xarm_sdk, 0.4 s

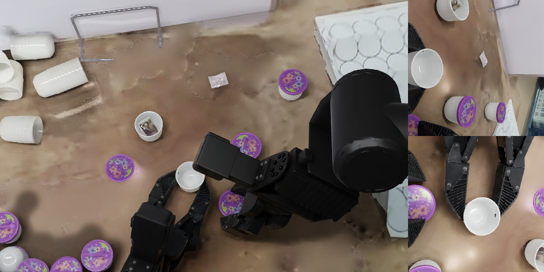R 367 -32 18, 19 29 -94, 85 -53 1, 46. L 414 34 17, 77 -48 -43, -53 -85 0, 42. Camera 157 61 828, 38 -8 -92, -19 -98 0
right.set_servo_cartesian([366.7, -31.6, 17.8, 179.5, -20.2, 58.1])
right.set_gripper_position(365)
left.set_servo_cartesian([413.5, 34.1, 17.2, -180.0, -64.7, -31.8])
left.set_gripper_position(332)

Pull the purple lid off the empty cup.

right.set_servo_cartesian([366.3, -31.2, 10.0, 179.6, -20.1, 58.1])
right.set_gripper_position(335)
left.set_servo_cartesian([413.5, 34.1, 17.1, -179.9, -64.7, -31.8])
left.set_gripper_position(315)
